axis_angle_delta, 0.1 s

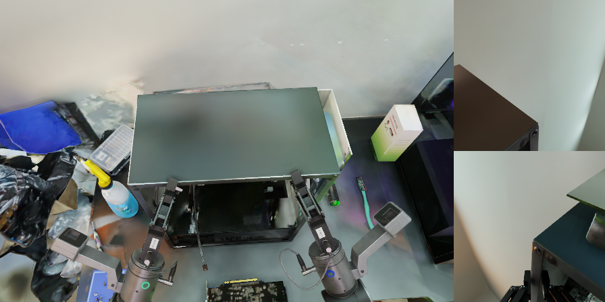R 346 -93 425, 69 39 62, 67 -1 -74, 12. L 346 104 424, 68 -39 62, -67 1 74, 12. Camera 138 32 878, 50 -3 -86, -6 -100 0

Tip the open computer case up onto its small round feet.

right position: -0.1 -0.1 -0.4; rotation: 0.43 0.84 -0.33 0.8; gripper: 0.0
left position: 0.2 0.2 -0.8; rotation: -0.29 0.94 0.18 1.5; gripper: 0.0
